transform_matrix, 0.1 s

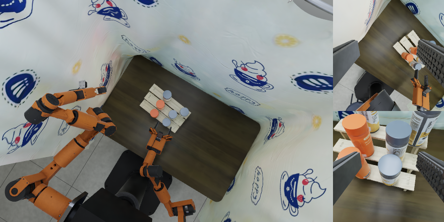R 491 42 209, 76 11 -65, 13 -99 -1, 72. L 460 371 533, 31 2 -95, 63 -76 18, 73. Camera 457 7 1520, 9 5 -100, 51 -86 0
right matrix: 0.642 0.130 0.756 0.491 0.077 -0.991 0.105 0.042 0.763 -0.009 -0.646 0.209; gripper: 0.072
left matrix: 0.715 0.628 0.307 0.460 0.654 -0.756 0.025 0.371 0.248 0.183 -0.951 0.533; gripper: 0.073

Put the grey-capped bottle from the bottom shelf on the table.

right matrix: 0.641 0.127 0.757 0.492 0.078 -0.992 0.100 0.041 0.764 -0.005 -0.645 0.207
left matrix: 0.714 0.628 0.308 0.460 0.654 -0.756 0.026 0.371 0.249 0.183 -0.951 0.533
